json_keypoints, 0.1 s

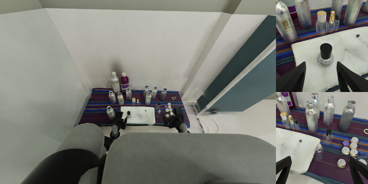R 378 -161 194, 86 26 -43, 28 -96 0, 89. L 398 168 108, 86 -30 -41, -33 -95 0, 48. Base. Camera 63 65 763, 68 -1 -73, 1 -100 2
{"right": {"points": [274.2, -191.4, 245.8, 362.4, -108.2, 193.9, 393.4, -213.1, 193.7]}, "left": {"points": [294.8, 203.0, 157.5, 387.2, 135.6, 107.9, 409.2, 199.6, 108.1]}, "base": [0.0, 0.0, 0.000]}

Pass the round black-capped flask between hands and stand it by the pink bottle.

{"right": {"points": [274.2, -191.3, 245.8, 362.4, -108.2, 193.7, 393.3, -213.1, 193.7]}, "left": {"points": [296.3, 199.7, 151.5, 388.7, 132.3, 101.9, 410.7, 196.3, 102.1]}}
